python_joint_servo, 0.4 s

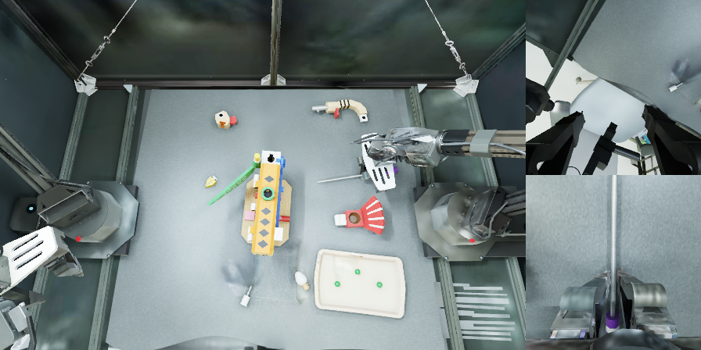R joints -32 0 48 0 44 140, 132 -247 14, 0 -3 -100, 99 17 0, 5. L joints -56 -39 18 0 92 -2, -158 356 315, -25 -18 -95, 58 -81 0, 56. Camera -146 29 828, 32 1 -95, 1 -100 0
right.servo_j([-0.559, -0.005, 0.837, -0.008, 0.766, 2.443])
right.gripper.move(0.005)
left.servo_j([-0.980, -0.675, 0.321, 0.008, 1.608, -0.040])
left.gripper.move(0.056)

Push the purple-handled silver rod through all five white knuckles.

right.servo_j([-0.559, -0.045, 0.818, -0.007, 0.825, 2.442])
right.gripper.move(0.000)
